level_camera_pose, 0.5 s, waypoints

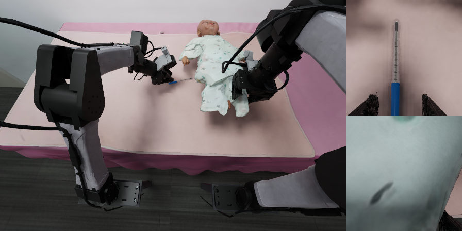R 215 393 236, -10 99 -5, 99 10 -12, 57. L -20 503 419, 72 67 17, 24 -1 -97, 35. Camera 561, -1 91 41, 100 1 0
R554598309490599495599510488057 L495626355572567517524499403035

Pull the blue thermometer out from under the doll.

R554598309489599496599510488017 L496636357571568518526498404035
